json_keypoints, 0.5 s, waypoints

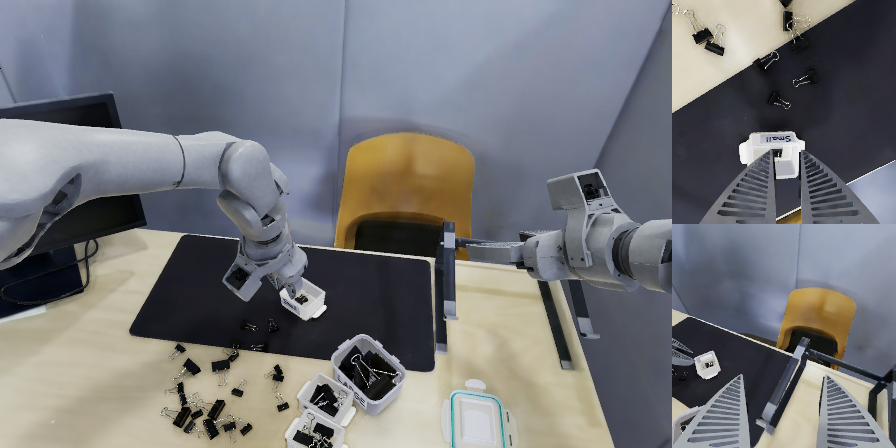R 595 -211 290, 70 32 -64, 42 -91 0, 88. L 650 143 79, 35 -5 -94, 50 86 14, 28. Camera 20 12 800, 76 5 -65, 9 -100 3
{"right": {"points": [511.7, -249.1, 366.8, 572.8, -161.5, 289.8, 618.1, -259.8, 289.9]}, "left": {"points": [608.2, 148.7, 191.4, 661.6, 163.2, 82.3, 637.9, 122.5, 75.6]}}

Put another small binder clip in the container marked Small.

{"right": {"points": [511.6, -248.9, 366.7, 572.1, -160.4, 289.7, 618.2, -260.4, 289.7]}, "left": {"points": [561.3, 224.7, 179.0, 566.1, 249.0, 59.2, 564.4, 200.4, 59.1]}}
